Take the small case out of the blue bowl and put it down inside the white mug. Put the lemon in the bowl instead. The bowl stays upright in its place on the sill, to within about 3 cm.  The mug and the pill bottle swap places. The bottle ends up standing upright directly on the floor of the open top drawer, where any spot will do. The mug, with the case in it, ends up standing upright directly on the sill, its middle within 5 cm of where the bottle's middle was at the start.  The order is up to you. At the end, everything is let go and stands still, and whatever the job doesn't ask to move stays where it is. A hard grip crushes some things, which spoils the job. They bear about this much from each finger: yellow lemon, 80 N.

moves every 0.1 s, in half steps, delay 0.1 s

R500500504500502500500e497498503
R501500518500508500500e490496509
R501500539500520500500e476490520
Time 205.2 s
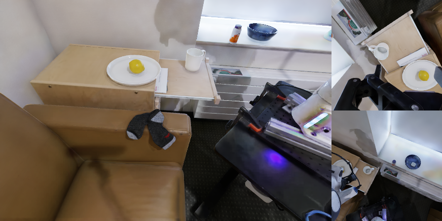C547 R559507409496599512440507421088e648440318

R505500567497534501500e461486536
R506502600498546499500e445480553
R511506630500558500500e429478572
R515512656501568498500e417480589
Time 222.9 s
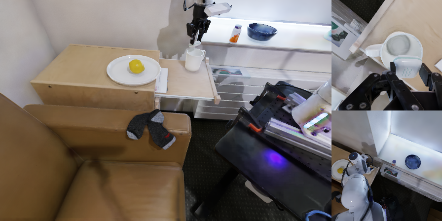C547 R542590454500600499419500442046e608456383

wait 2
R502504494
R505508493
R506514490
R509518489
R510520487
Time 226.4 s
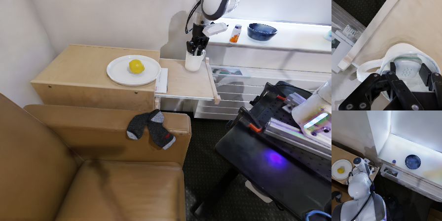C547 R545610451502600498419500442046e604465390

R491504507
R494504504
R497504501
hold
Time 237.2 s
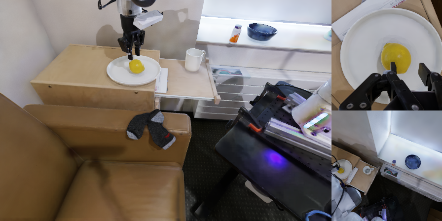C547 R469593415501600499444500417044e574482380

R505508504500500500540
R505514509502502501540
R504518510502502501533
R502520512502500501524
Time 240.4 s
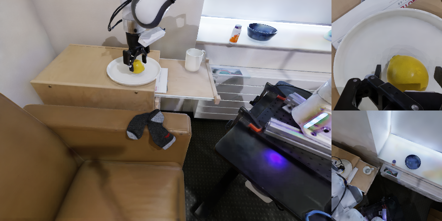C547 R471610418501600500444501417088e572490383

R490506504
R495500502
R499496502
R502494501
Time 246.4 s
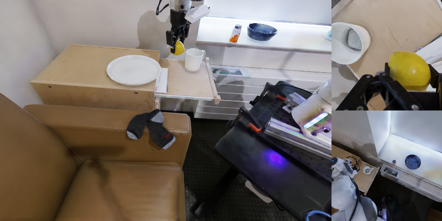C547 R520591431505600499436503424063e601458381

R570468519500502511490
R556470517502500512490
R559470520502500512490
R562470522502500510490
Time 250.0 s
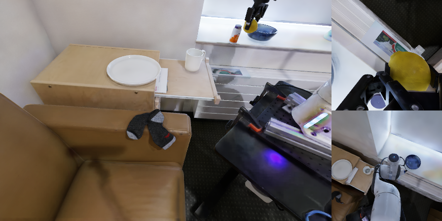C547 R618576475504600499419502442063e633448376

R552486589501500507490
R542488580501500507490
R545488584501500507490
R545488588501500507490
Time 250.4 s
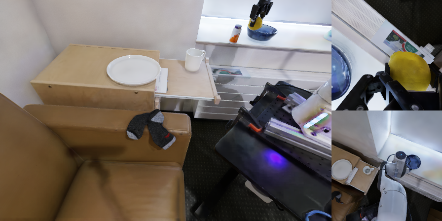C547 R627575483503600499417502444063e636450380

R551486595501502507490
R543488585501500507490
R544490588501500507490
R546492593501500507490
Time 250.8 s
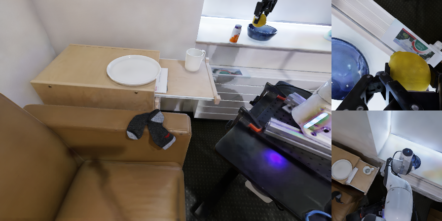C547 R635573491503600499416502446063e639454385

R552492600502502505490
R541492589502500505490
R545498590502500505490
R548500594502500505490
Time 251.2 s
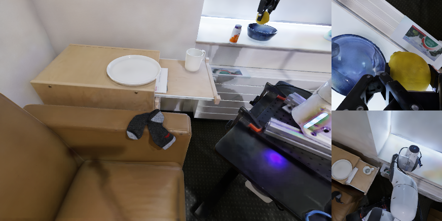C547 R643572500503600498414502449063e641459391

R556502599502500505490
R547502589502498505490
R551514591502498505490
R553522591504498506490
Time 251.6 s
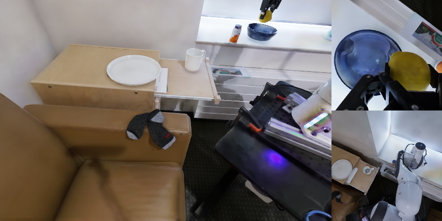C547 R651573509503600498413501451063e644467397

R557528597504498506490
R547526585504496506490
R537544576503496503490
R529562566503496503490
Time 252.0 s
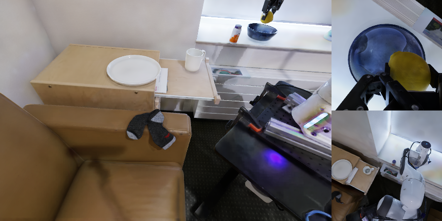C547 R658577517502600498412501452063e647476403

R524574562503494503490
R519562553504494502490
R515558543504494502490
R511550537506494502490
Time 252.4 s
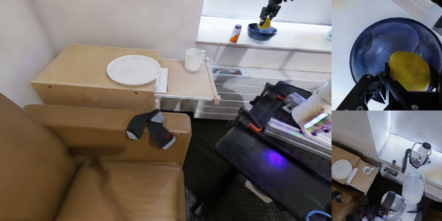C547 R661588521501600497412499452063e648486408

R508542534506494500490
R506536533506494500490
R506530533509494499490
R508526534509494499490
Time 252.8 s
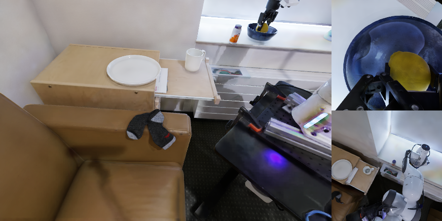C547 R661595521500600495412498452063e649490410

R506522533509494499490
R508520534509494499490
R508520534510494498490
R508520534510494498490
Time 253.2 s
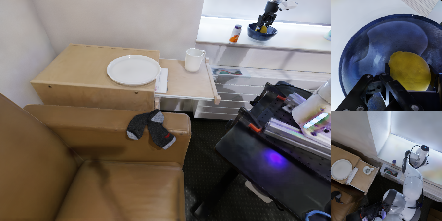C547 R661598521500600495412497452063e649492411

R508516532510494498490
R508510532510494498490
R508504532510494498490
R507502531508494497490
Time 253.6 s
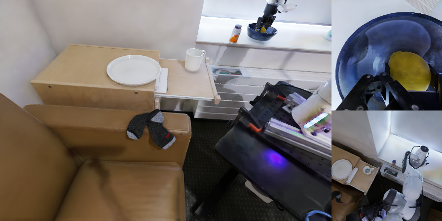C547 R661600521499600496412497452062e649494411

R507500529508494497490
R507500529508494497490
R507502525507494499490
R504504517504496500490
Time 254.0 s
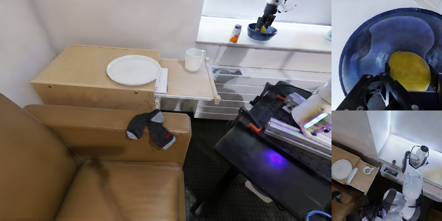C547 R661600524500600498413499451062e649495411

R502504510
R500502504
hold
hold
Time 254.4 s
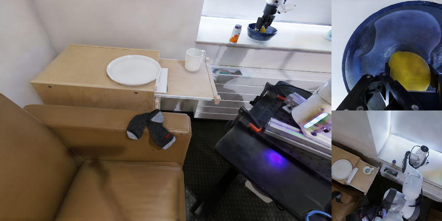C547 R662600525500600499413500450062e649496412

hold
hold
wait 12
R499498497500500500520
R499498497500500500520
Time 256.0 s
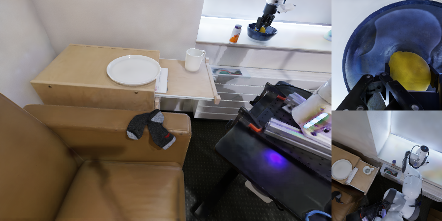C547 R662600525500600499414500450063e649496412

R499498497500500500520
R499498497500500500513
hold
R500500496
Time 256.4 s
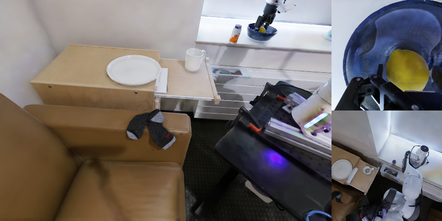C547 R662600526500600500414500450083e649496412

R500502496
R500502496
hold
hold
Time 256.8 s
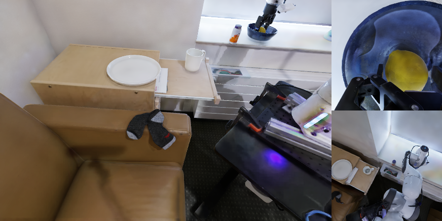C547 R662600525500600499414500450083e649496412

hold
hold
R501456503
R501412503
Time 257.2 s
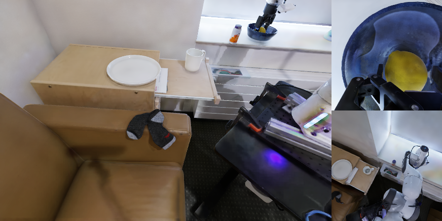C547 R662599525501600499414500450083e648494411

R482382492
R461368475
R433396457495500502500
R415426445493502501500
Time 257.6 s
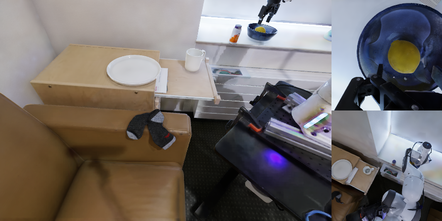C547 R659582526501600503414503449083e647485408

R408454440493502501500
R407472437493504501500
R408480440495504502500
R412482446
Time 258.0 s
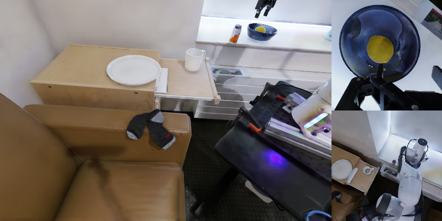C547 R646575518501600499414501449083e643475403

R410482450
R409482453
R408480455
R408482455
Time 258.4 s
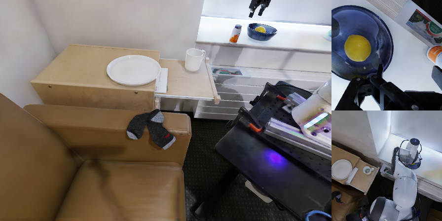C547 R633573511501600499414500449083e639468399

R411484459
R418486462
R435488473
R448498480
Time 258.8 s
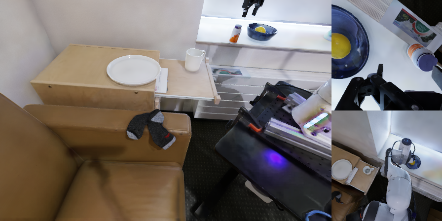C547 R621572505501600498414500449083e636463395

R456504486
R461510490
R464510494
R466508499
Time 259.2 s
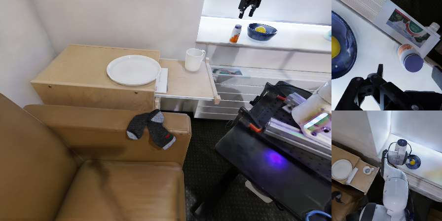C547 R616574501501600498414500449083e634461393

R470504500
R472502504
R472502504
R472502504
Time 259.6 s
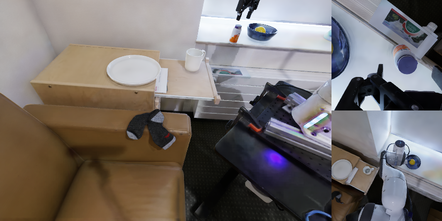C547 R614576500501600498414500449083e633461393

R476500505
R482496508
R485494511
R486492512
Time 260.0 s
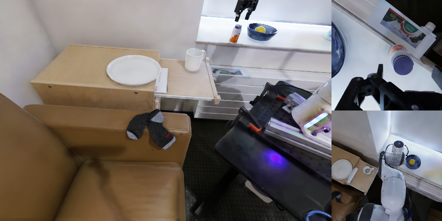C547 R612576499501600498414499449083e633461393

R488492512
R489494511
R494496510
R498498510
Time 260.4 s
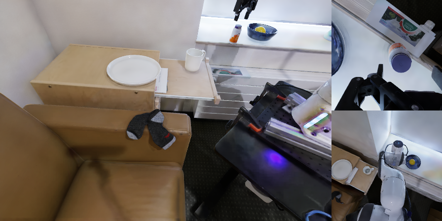C547 R611576500500600499413500450083e632460393

R501500509
R501500507
R502502505
R500504504
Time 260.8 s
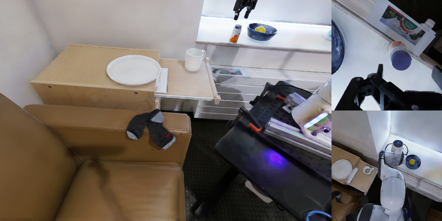C547 R611575500500600500413500450083e632460393

R501504503
R499506502
R499506502
R499506502
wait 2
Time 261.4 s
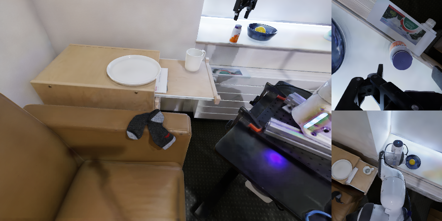C547 R611576501500600500413500450083e632461393

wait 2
R499498497
R500498496
R502498496
hold
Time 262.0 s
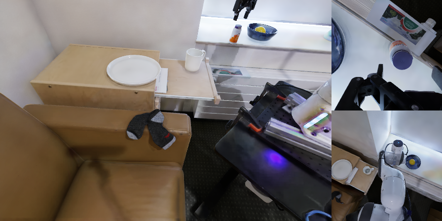C547 R610576501500600499413500450083e632461393

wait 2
R503504497
R503510497
R506516496
R509520495
R509524495
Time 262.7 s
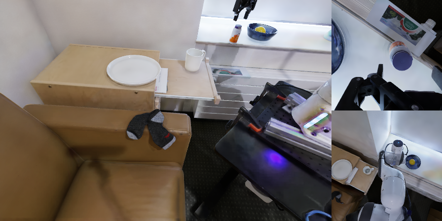C547 R611577501501600499413500450083e632462394

R510526496
R512520498
R511520500
R508522501
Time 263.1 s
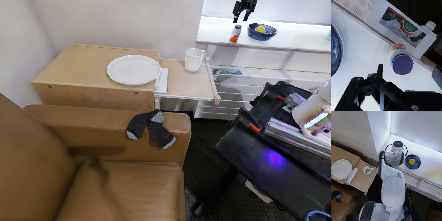C547 R611579500501600497413499450083e633462395

R508524501
R506528502
R505528504
R505530504506500500500
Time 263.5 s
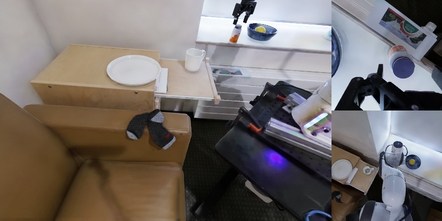C547 R611581499501600497414499450083e633463395

R505528504506500500500
R506528502506500500500
R506528502
R506528502
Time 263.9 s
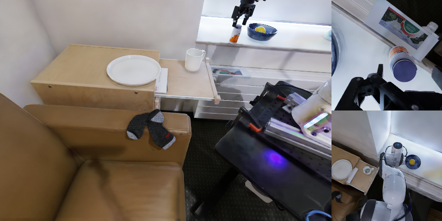C547 R611585500501600497414499450083e633465397

R506528502
R506528502
R506528502
R506528502
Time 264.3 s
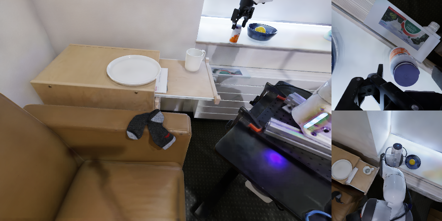C547 R612588500501600497414499450083e633466398

R504528502
R504528502
R504524502
R504518502
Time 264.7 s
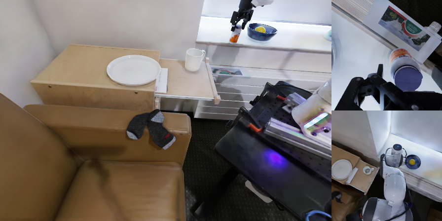C547 R612591500501600497414499450083e633467399

R503512503
R503508503
R503506503
R504506500
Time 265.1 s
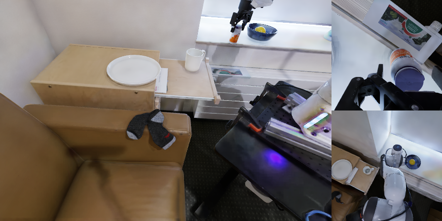C547 R612592500501600498414500450083e633468399

R503504497
hold
R501496498
R501494498
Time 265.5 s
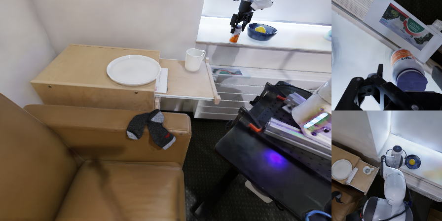C547 R612593500501600499414500450083e633467399

R501494498
R501494498
R501494498
R501496498
R502496496
R502498496
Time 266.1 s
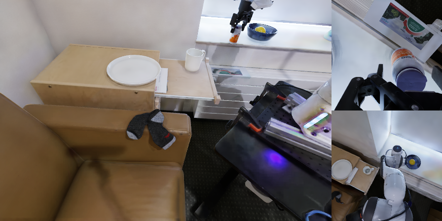C547 R612592500501600500414501450083e633467399

hold
hold
hold
hold
R500500500499500502460
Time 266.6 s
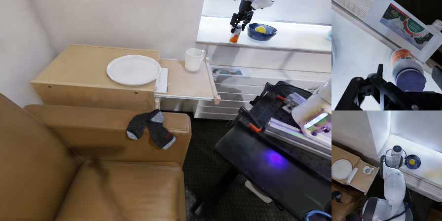C547 R612592500501600500414501450083e633467399

R500500500499500502460
R500500500499500502460
R500500500499500502460
R500500500499500502460
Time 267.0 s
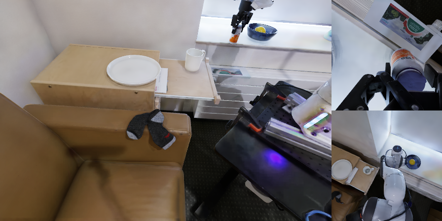C547 R612592500501600500414501450052e633467399

R500500500499500502460
R500500500499500502460
R500500500499500502460
R500500500499500502460
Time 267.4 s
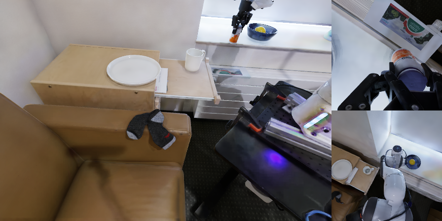C547 R612592500501600500414501450049e633467399

hold
R496500498
R494500498
R494500498
R494500498
R496500498
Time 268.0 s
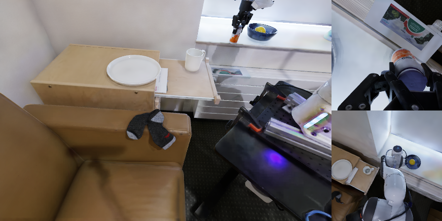C547 R612592500501600500413500450049e633467398

R482468480
R471434460
R459434437
R453444420
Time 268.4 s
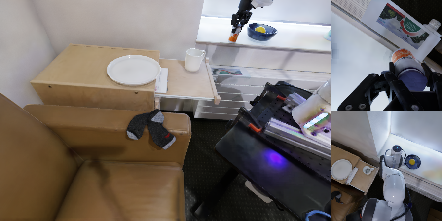C547 R608587497499600499414499449049e633464396

R452464408
R467482428
R466492432502504496490
R460498436503506497490
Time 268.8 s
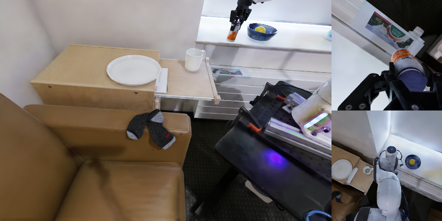C547 R602583485500600497415498448049e631457389

R451500430505506498490
R461498449507506499490
R458496446507504499490
R457494443507504499490
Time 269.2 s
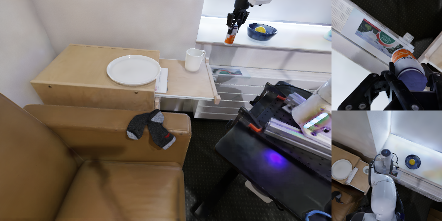C547 R595585475500600496415498448049e628453384

R450496434506506500490
R461494449508506501490
R459494448508506501490
R456494445509506499490
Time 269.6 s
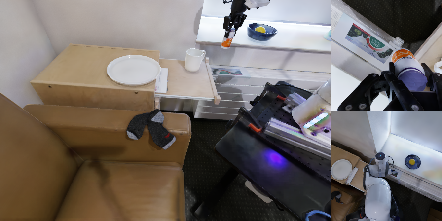C547 R588586466500600496415498448049e626450380

R449494435507504499490
R457494452506504500490
R454492448506504500490
R453492446508506501490
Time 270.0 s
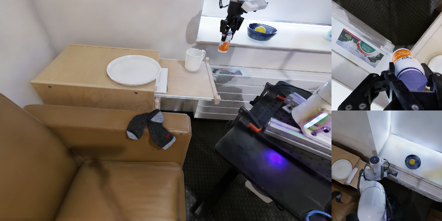C547 R582586456501600496415499448049e624448376

R446494438508506501490
R456494454508504501490
R454492450508504501490
R452492448508504501490
